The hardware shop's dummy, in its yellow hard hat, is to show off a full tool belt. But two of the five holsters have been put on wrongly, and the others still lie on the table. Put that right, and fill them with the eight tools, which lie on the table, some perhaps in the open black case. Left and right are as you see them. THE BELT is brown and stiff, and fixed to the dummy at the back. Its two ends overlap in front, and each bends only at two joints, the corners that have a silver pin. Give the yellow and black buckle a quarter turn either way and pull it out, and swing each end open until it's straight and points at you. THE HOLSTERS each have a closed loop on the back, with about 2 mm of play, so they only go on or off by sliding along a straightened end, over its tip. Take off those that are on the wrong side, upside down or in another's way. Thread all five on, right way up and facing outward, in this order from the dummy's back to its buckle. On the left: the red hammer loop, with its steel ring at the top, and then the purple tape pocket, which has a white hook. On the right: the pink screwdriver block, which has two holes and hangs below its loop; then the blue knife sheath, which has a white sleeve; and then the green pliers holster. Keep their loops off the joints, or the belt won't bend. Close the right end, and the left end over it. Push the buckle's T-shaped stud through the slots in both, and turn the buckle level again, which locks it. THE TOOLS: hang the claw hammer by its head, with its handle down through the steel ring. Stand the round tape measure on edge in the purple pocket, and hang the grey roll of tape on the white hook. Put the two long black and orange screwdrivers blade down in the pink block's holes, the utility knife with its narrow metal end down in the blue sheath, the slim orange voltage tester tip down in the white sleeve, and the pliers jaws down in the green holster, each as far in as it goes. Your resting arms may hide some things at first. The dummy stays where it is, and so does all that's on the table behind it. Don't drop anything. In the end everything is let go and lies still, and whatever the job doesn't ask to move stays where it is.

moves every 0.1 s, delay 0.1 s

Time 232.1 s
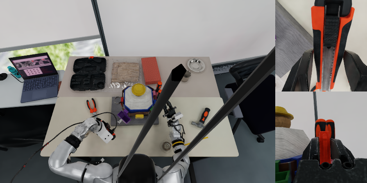C561 R540692350456447573584505554016e561712274 L463716311525596512434526430035e428668266

R500500500500500500520 L518477512501488490490
R500500500500500500520 L521474513502487489490
R500500500500500500515 L518477512502489490490
R506502486 L518478511502489491490
R513504473501500501500 L519476513502488490490
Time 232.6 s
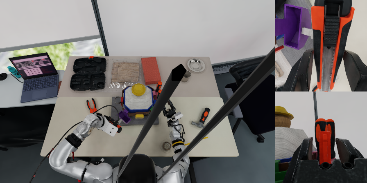C561 R540693350456447573584505554034e562712273 L471706316536591520452536420035e429667269

R514503470 L518477513502489491490
R498489476500499508509 L517477513502488490490
R481480481498498513509 L518476514503487490490
R473480484496497514505 L518476513503488490490
R465479482494496514500 L520473515503486489490
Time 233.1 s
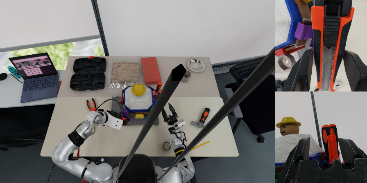C561 R540690340461445574582515555042e566713263 L479696322544585529471544415035e431666273

R461476480493496517500 L523468517503484487490
R456473477492495520500 L525464519503482486490e516498525
R456472477492495520500 L524464520503481486490e519497526
R456473476492496519500 L523462521503480485490
R456473476492496519500 L521461523504479485490
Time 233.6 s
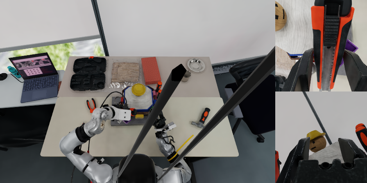C561 R523679331473444579570545556042e561716261 L491682328551575542498550414035e436665282

R465479481494497515500 L511476516502485490490
R476487486496498509500 L501489510501491496490
R484493491497499505500 L497495506501496499490
R488495492498499504500e482505498 L499495504
R490495494498499504500e483504497 L500497504
